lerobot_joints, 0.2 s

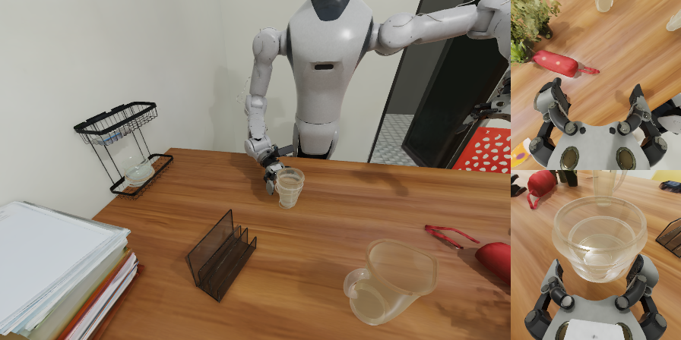R joints -87 -73 74 -90 -81 -26 5, 456 -72 76, 71 65 -27, 67 -74 1, 120. L joints 60 9 -59 -104 -2 -24 -39, 435 413 302, 52 -33 -79, -54 -84 0, 113. Camera 1023 -32 565, -78 -22 -58, -25 97 -4
{"right_j1.pos": -86.5, "right_j2.pos": -73.1, "right_j3.pos": 73.7, "right_j4.pos": -90.4, "right_j5.pos": -81.0, "right_j6.pos": -25.8, "right_j7.pos": 5.4, "right_grip.pos": 100, "left_j1.pos": 59.5, "left_j2.pos": 8.9, "left_j3.pos": -59.1, "left_j4.pos": -103.6, "left_j5.pos": -2.0, "left_j6.pos": -24.2, "left_j7.pos": -39.3, "left_grip.pos": 94}

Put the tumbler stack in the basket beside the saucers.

{"right_j1.pos": -84.1, "right_j2.pos": -74.6, "right_j3.pos": 72.7, "right_j4.pos": -87.6, "right_j5.pos": -81.7, "right_j6.pos": -25.3, "right_j7.pos": 5.1, "right_grip.pos": 100, "left_j1.pos": 59.5, "left_j2.pos": 8.9, "left_j3.pos": -59.1, "left_j4.pos": -103.6, "left_j5.pos": -2.0, "left_j6.pos": -24.2, "left_j7.pos": -39.3, "left_grip.pos": 94}
